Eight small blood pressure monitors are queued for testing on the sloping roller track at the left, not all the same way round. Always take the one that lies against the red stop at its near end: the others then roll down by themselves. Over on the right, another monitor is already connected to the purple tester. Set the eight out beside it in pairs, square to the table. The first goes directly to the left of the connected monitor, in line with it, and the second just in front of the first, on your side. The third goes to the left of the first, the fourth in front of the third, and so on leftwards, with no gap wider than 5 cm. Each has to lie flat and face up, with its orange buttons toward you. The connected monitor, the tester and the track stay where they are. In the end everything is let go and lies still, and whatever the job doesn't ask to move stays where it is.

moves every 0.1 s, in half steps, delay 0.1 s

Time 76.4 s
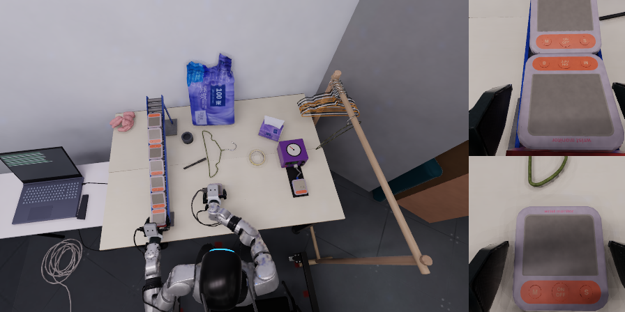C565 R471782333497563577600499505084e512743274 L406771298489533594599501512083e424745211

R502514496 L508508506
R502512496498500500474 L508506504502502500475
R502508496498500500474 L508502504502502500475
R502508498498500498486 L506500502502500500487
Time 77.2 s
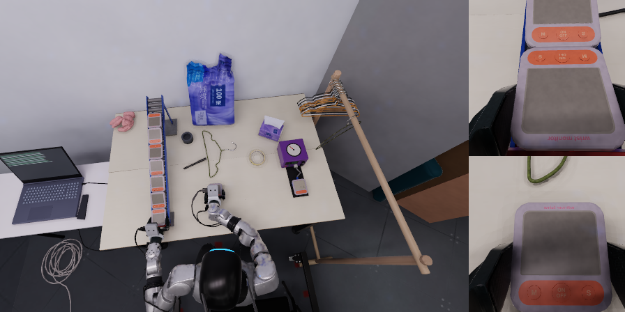C565 R471783333497563577600499505070e511743273 L406773298489533594599501511070e424746211

R502506498 L504500502
R502506496 L504500502
R502506498 L504502500
R502506498 L504502502
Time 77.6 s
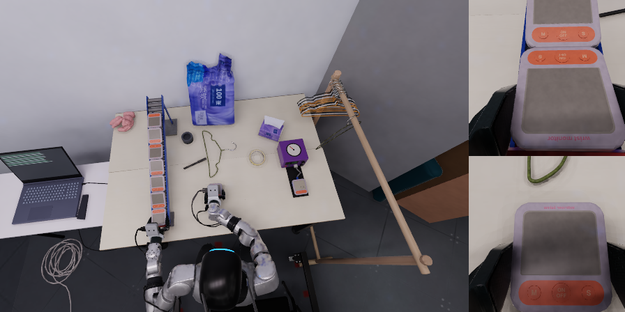C565 R471783333497563577600499505070e512743273 L406773298489533594599501512070e423745212

R502496496 L502490500488502499490
R504484498 L502482500474502497490
R516468497 L504462496458500494490
R528454500 L504444492452500493490
R558454501 L511434489468500492490
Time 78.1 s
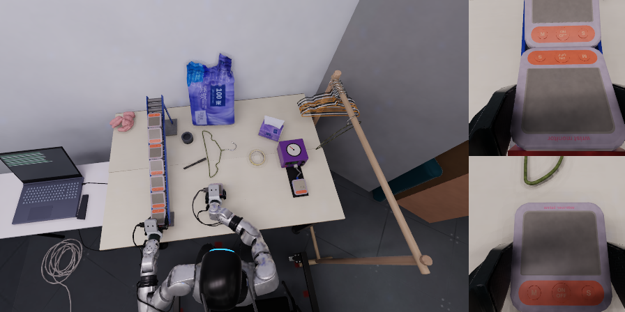C565 R475780333498564577600498504070e517743274 L406769297490555583599503510070e417739214

R580464498500496502490 L518432491488498493490
R602472499 L548452501500504496490
R610476500500494504490 L575466516502512498490
R610480502500492506490 L591486521502538498490
